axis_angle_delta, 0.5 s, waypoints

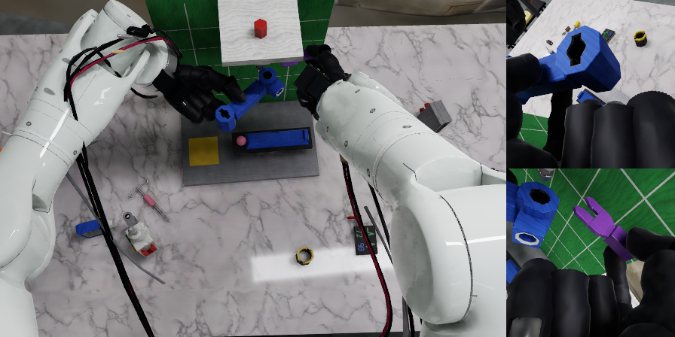R 613 -135 320, 97 23 1, 0 -4 100, 10, tips -8 -149 191, 1 -155 181, -30 -137 94, -13 -136 82, 2 -128 80. L 537 -13 290, -29 -95 7, -7 -5 -100, 19, tips -29 152 184, -20 169 179, -29 139 85, -18 136 76, 1 130 70. Camera 165 -24 1124, 29 0 -96, -2 -100 0

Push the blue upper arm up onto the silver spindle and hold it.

right position: 0.0 0.0 0.0; rotation: -0.08 0.93 -0.37 0.1; gripper: 0.0; thumb: 0.0 0.0 0.0; index: 0.0 0.0 0.0
left position: 1.2 1.3 -0.3; rotation: 0.67 -0.70 0.25 4.3; gripper: 0.0; thumb: 0.0 0.0 0.0; index: 0.0 0.0 0.0
